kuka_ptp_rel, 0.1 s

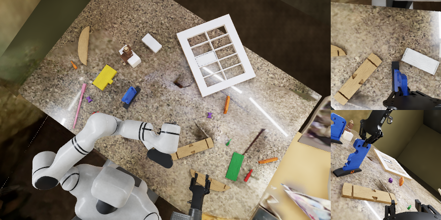R joints -72 107 -85 -117 -50 -55 40, 212 -289 114, 93 24 -29, 37 -74 57, 48. L joints -114 -101 122 47 90 102 -70, 299 -68 137, 0 0 -100, 2 100 0, 12. Camera 292 -54 1163, 10 5 -99, 48 -88 1

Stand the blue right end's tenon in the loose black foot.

R: GRIP(48.3)
L: GRIP(24.7)
